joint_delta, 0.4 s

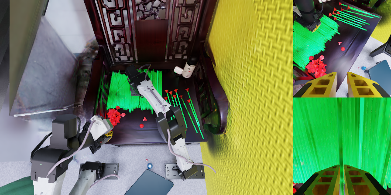R joints 30 132 116 -63 3 31, 432 11 66, 18 6 -98, -2 -100 -6, 4. L joints -6 52 71 -77 33 39, 172 121 281, 39 -58 -71, -82 -58 2, 13. Camera 75 -45 906, 36 1 -93, -1 -100 -2

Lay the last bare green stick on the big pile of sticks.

R504519483505521500496
